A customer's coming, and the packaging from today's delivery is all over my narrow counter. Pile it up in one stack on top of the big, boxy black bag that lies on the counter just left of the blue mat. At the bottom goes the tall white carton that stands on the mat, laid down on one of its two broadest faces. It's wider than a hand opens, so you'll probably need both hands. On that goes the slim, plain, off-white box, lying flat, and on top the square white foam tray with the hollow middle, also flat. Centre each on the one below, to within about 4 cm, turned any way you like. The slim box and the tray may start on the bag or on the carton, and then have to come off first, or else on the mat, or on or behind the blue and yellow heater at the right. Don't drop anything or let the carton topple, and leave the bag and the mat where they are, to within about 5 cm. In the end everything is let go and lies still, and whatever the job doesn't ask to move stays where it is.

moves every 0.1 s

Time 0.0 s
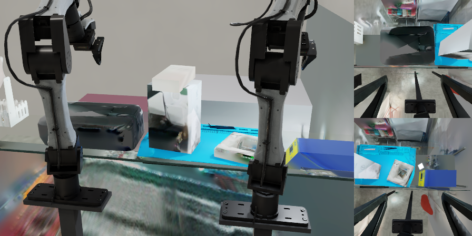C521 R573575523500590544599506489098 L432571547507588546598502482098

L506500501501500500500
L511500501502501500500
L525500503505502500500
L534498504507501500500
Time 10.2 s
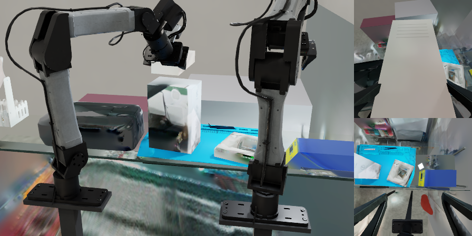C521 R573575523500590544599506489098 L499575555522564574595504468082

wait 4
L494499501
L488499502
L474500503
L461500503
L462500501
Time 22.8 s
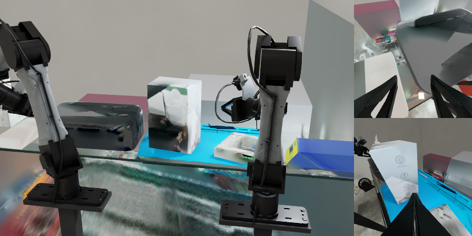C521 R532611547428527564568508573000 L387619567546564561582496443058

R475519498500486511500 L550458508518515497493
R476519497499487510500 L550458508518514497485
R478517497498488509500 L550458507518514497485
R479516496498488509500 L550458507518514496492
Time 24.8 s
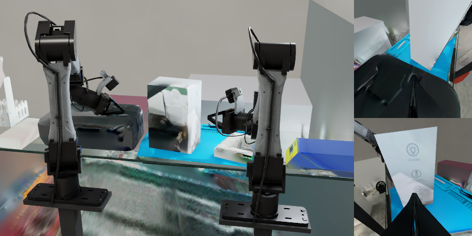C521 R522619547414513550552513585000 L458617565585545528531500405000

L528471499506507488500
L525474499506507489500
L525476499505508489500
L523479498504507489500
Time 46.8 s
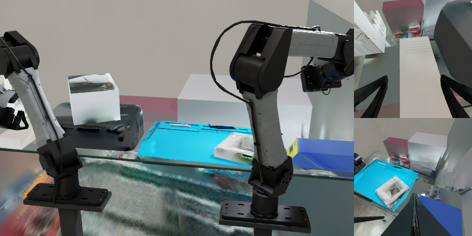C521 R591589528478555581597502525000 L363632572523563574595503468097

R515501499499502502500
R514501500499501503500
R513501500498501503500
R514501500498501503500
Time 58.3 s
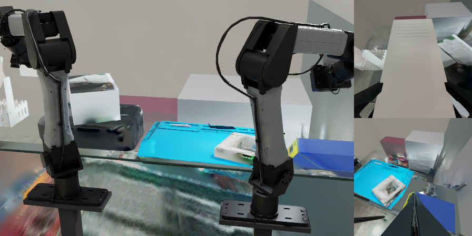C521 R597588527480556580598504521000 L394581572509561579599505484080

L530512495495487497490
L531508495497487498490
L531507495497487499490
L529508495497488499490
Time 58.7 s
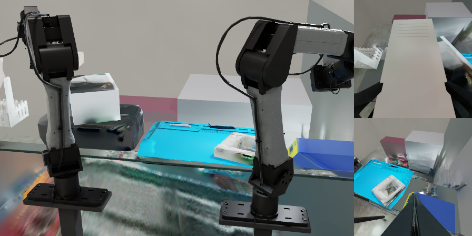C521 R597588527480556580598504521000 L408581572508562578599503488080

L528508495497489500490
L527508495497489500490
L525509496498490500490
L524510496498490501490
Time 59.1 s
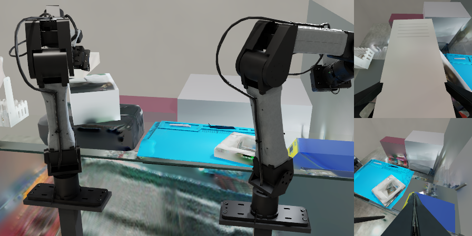C521 R597588527480556580598504521000 L422582571508562578599502488080

L522512496498489501490
L517513497498490501490
L507516497499489501490
L501519497499490502490
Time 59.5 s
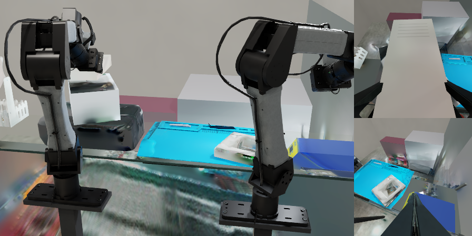C521 R597588527480556580598504521000 L431584571507563577599502489080

L498520496499490502490
L496516497499491502490
L493514497499492502490
L492512497500493502490
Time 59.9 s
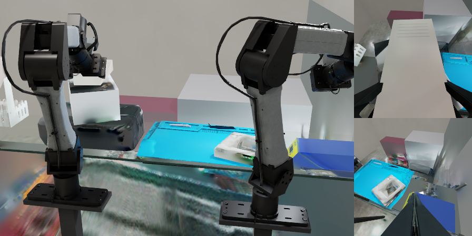C521 R597588527480556580598504521000 L433588571506564577600502491080

L492514497500493502490
L492514497500493502490
L492513497500494502490
L492512497500494502490
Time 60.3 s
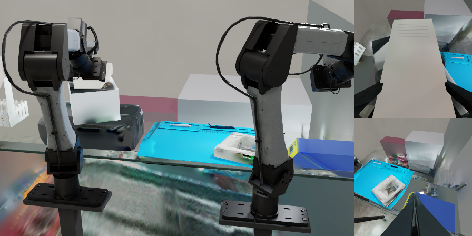C521 R597588527480556580598504521000 L433591571505563577600502492080

L492511497500494502490
L492509497500494502490
L492507497499494502490
L492506497499494502490
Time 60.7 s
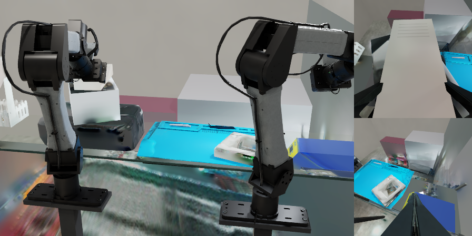C521 R597588527480556580598504521000 L433592571505563577600502492080

L492506497499494502490
L492506497499494502490
L492506497500494502490
L493505497500495502490
L495505497499496502490
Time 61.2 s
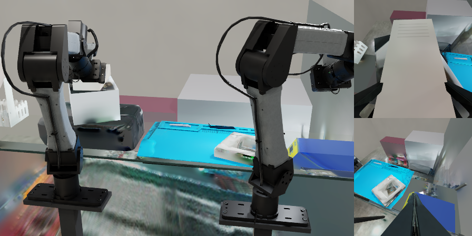C521 R597588527480556580598504521000 L431592571502563578600503495080

L497505498499498501490
L498504499
L499504499
L500503499
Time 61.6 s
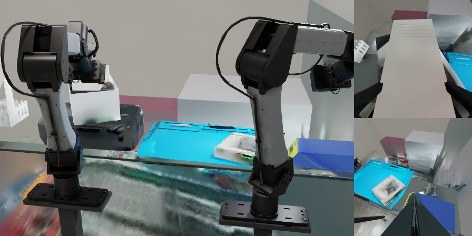C521 R597588527480556580598504521000 L431593570500563578600503497080

L500503500
L500503500
L500502500
L500502500
hold
L500502500
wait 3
L500501500499500500514
hold
L500501500499500500496
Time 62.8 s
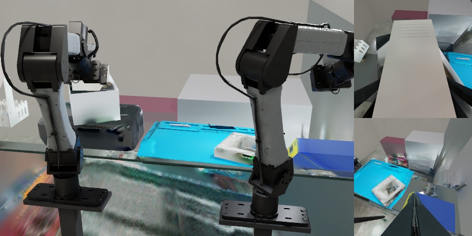C521 R597588527480556580598504521000 L431593570500563578600503497090

L500501500499500500488
L500501500499500500494
hold
hold
hold
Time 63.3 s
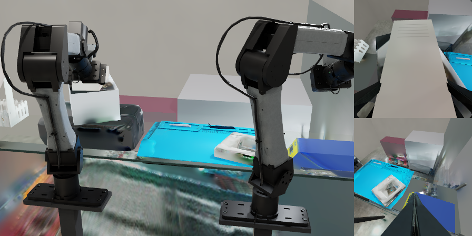C521 R597588527480556580598504521000 L431593570500563578600503497084

L500500500500500500514
L500500501500500500514
L500499501500500500509
L501497501
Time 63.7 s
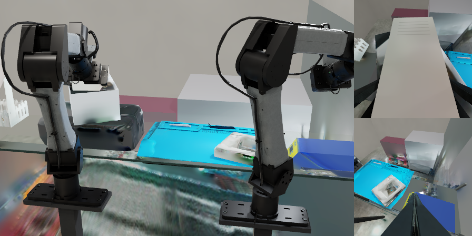C521 R597588527480556580598504521000 L431594570500564577600504497097

L501497501
L500497501
L500497501
L500497502
L500493503
L500490505
L500482507
L500475508
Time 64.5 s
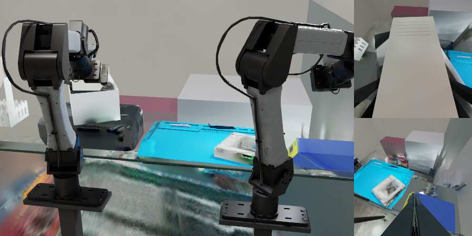C521 R597588527480556580598504521000 L431593571500566575600503497097

L500467507504500500500
L500463505504500500500
L501463500504500500500
L502463497504500500500
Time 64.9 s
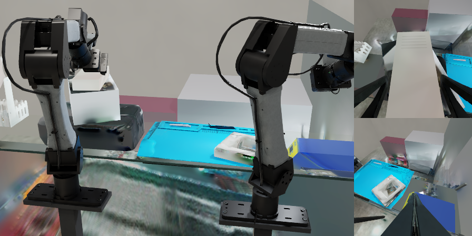C521 R597588527480556580598504521000 L431584571500566575600503497097

L512468494503501500500
L521470492503503500500
L533476493503504500500
L537480494503503499500
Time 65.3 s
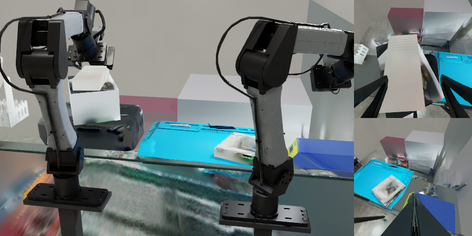C521 R597588527480556580598504521000 L439579569504567574600504491097

L535482495503502499500
L534485496503501499500
L536487497502501499500
L538491497501502499500
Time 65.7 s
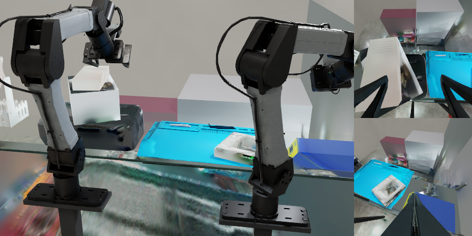C521 R597588527480556580598504521000 L453577566509568573599503484097

L538492498500501499500
L538492498500501499500
L538490499501501499500
L538491499501501499494
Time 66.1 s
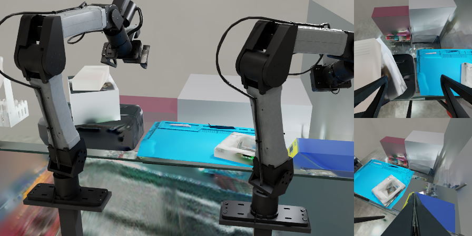C521 R597588527480556580598504521000 L468578565513570570597503478096

L539491498501501499494
L539491498501501499500
L539492499501502499500
L539491499501502499500
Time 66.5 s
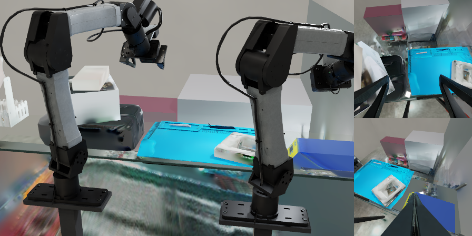C521 R597588527480556580598504521000 L482578563517572568596503472092

L539492499500502499500
L541493498500502499494
L541494498501502499494
L541496498501502499500
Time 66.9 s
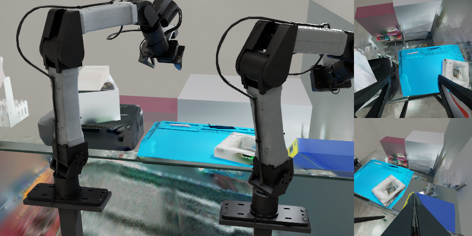C521 R597588527480556580598504521000 L497578562521573565594503466087

L539501498500502499500
L538506499500502499500
L535509499500502499500
L533515499500502499495
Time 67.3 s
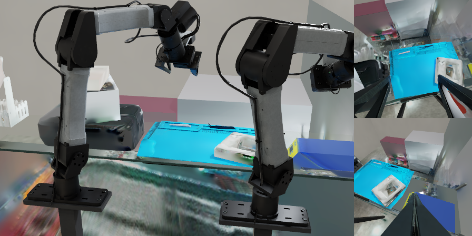C521 R597588527480556580598504521000 L509583560523576561592504462086

L533518500501502498495
L532520500501502498500
L529526498501502500500
L527532497500502501500
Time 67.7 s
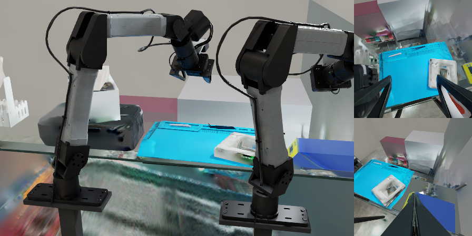C521 R597588527480556580598504521000 L521589560527574561591501458083

L525537496
L524542496498501503500
L524544496498502503500
L524542496498502503500
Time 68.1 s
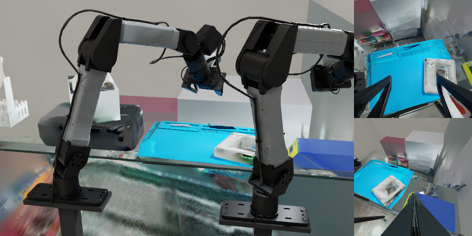C521 R597588527480556580598504521000 L530600559529575559589502455083

L524542495498502503500
L525542495498502503500
L526539495499503502500
L526537496499503501500
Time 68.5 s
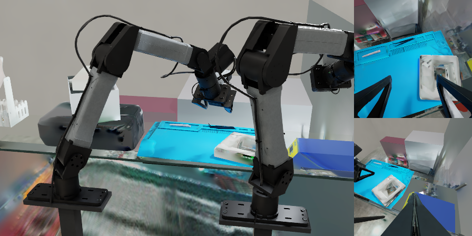C521 R597588527480556580598504521000 L538614558529577556587503451083

L526534497
L525530497500502500500
L521519498
L518512500501501499500
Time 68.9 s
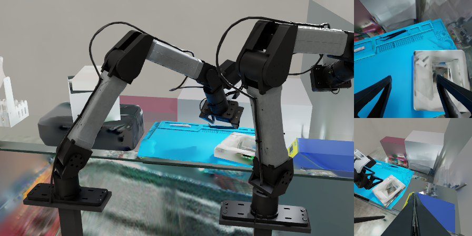C521 R597588527480556580598504521000 L544626556528580554586505449083

L517506503502501497500
L516507503502501497500
L514509501
L513508500
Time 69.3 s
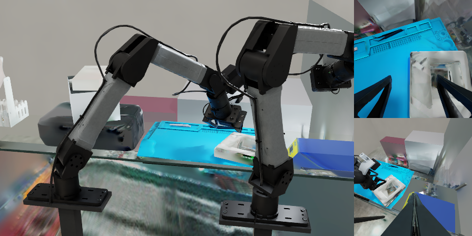C521 R597588527480556580598504521000 L547629557528579554585505448083

L513505500
L511501501
L510500502
L509501502
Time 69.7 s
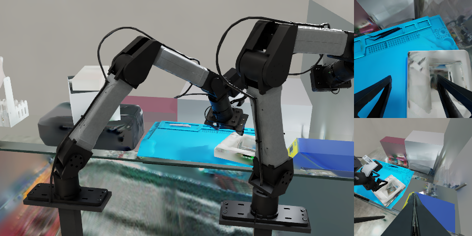C521 R597588527480556580598504521000 L548632557529579554585505448083

L509504502
L508504502
L507502501
L506500501
